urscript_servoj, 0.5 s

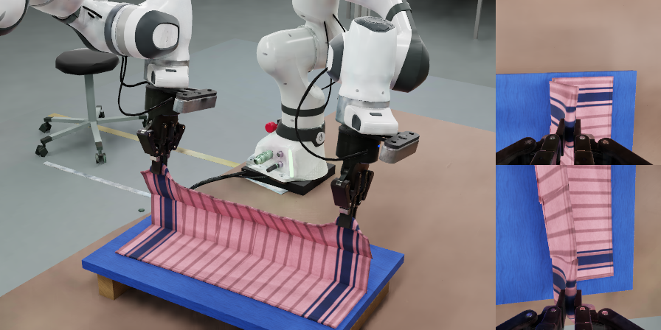R joints 33 6 57 -120 -6 112 88, 7 -24 242, 2 -19 -98, 10 -98 19, 12. L joints -27 18 -25 -107 1 132 -54, 427 18 239, 1 -19 -98, 9 -98 19, 12. Camera 1003 -1040 892, -55 72 -42, 80 60 0
servoj([0.5737, 0.0992, 1.0021, -2.0930, -0.1042, 1.9540, 1.5357]) # right
rq_move(220) # right
servoj([-0.4716, 0.3121, -0.4286, -1.8728, 0.0168, 2.3096, -0.9468]) # left
rq_move(220) # left

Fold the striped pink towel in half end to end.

servoj([0.6276, -0.3465, 0.9059, -2.6057, 0.3731, 2.3309, 1.1448]) # right
rq_move(255) # right
servoj([-0.7070, 0.6966, -0.3483, -1.3858, 0.2317, 2.0698, -1.1594]) # left
rq_move(254) # left
